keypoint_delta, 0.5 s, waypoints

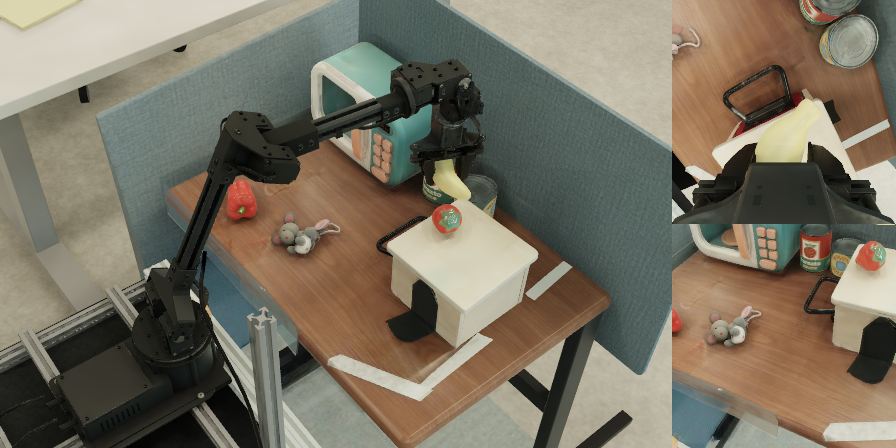R 147 802 894, 1 100 2, 98 -1 21, 40. Camera 981, 0 71 70, 100 0 0

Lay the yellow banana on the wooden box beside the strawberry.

R564550450540499498454500497
